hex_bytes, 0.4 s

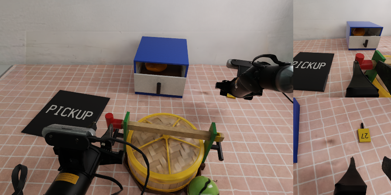R 326 425 499, 19 78 60, 96 -1 -29, 52. L -103 335 258, 15 16 98, 99 0 -15, 35. Camera 510, 1 67 74, 100 -1 0

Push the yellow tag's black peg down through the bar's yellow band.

8C789A9A384386F7DA79E800800800800800800A3F
